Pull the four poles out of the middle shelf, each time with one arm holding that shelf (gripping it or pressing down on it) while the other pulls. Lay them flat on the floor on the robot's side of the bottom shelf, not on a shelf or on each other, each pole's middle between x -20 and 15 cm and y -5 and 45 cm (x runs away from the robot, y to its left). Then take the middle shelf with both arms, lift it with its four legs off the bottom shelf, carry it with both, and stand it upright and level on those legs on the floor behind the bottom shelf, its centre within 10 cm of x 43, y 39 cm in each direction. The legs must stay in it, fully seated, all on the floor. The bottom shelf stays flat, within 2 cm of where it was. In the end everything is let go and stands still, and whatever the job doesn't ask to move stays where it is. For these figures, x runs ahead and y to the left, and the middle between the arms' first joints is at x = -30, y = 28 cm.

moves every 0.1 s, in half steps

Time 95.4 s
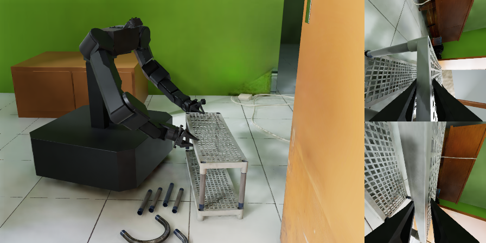C520 R518674658594535499535406504030e446608606 L531673753566527430502406466032e458619837

R504466509504498494490 L514464506499502494490
R504478509 L513474507499502494490
R505478506 L513476507
R505478506 L513476507
R505478506 L512476505
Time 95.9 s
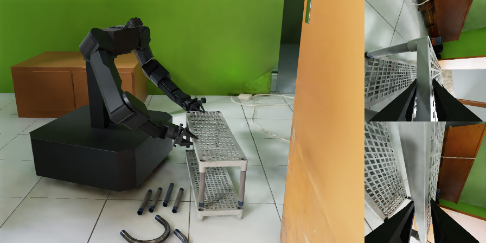C520 R518673658594534500534406503030e446607605 L532672754566527430502406466032e458619837

R506482504 L510482506
R505486502 L508488503
R504492500 L505492502
R502494499 L504496503
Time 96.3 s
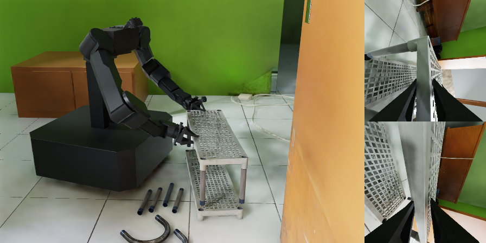C520 R518671659594533500533406503030e446607605 L533670754566526430500406466032e458618838

R502496499 L503496501
hold
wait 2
R521500505 L519498506
R539500512 L534498514502498499490
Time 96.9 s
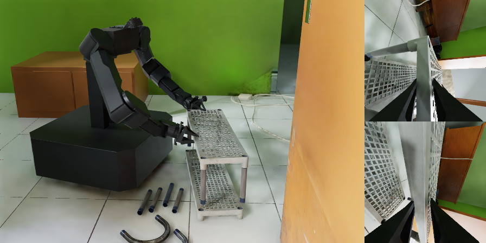C520 R520670659595533501533406503030e447606606 L534670755566525429500406466032e458618838

R562500521500498500490 L554500522
R578502526 L567500527502496499490
R577502524499498498490 L567504527e516516483
R575502525 L564506526500494500490e513520480
